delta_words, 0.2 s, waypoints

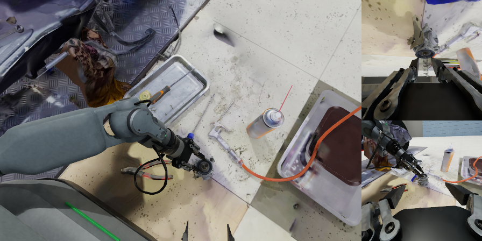R 75 572 -99, 7 42 90, 100 0 -8, 101. L 76 649 50, 64 70 -30, 43 0 90, 31. Camera 750, 1 96 29, 100 -1 0

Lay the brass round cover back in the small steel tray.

R tipaway 0 L left 25 up 11 away 16 tipaway 1 open 1
